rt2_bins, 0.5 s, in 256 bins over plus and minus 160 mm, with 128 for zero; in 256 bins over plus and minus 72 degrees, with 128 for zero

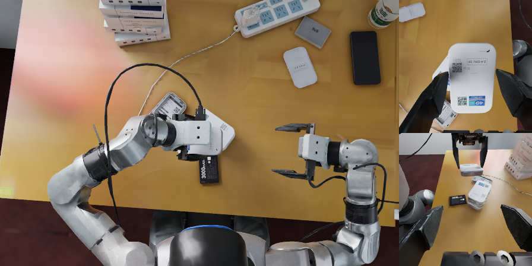R 222 -157 188, 15 88 -44, 99 -16 0, 82. L 253 5 157, -5 -65 -76, -100 7 1, 63. Camera 131 14 1115, 14 0 -99, -4 -100 0

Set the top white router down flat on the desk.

0 144 184 117 126 128 140 0 126 129 129 126 128 131 96
